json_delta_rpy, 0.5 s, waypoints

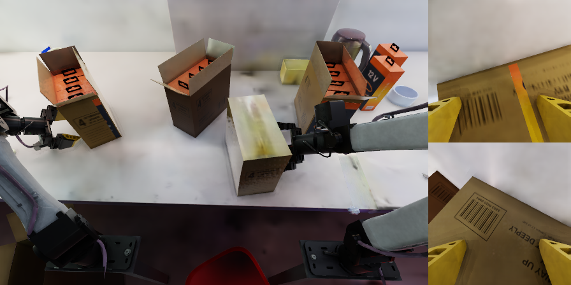R 292 -160 71, 31 75 -58, -82 -10 -56, 89. L 389 530 51, 52 -61 -60, 85 47 25, 93. Camera -85 3 563, 63 3 -78, 3 -100 -1

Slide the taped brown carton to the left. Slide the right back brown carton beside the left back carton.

{"right": {"position": {"x": -14.3, "y": 72.7, "z": 6.4}, "rotation": {"roll": 2.3, "pitch": -2.8, "yaw": 5.5}, "grip": 0.95}, "left": {"position": {"x": 48.1, "y": -46.4, "z": 20.3}, "rotation": {"roll": -0.7, "pitch": -6.0, "yaw": -4.3}}}
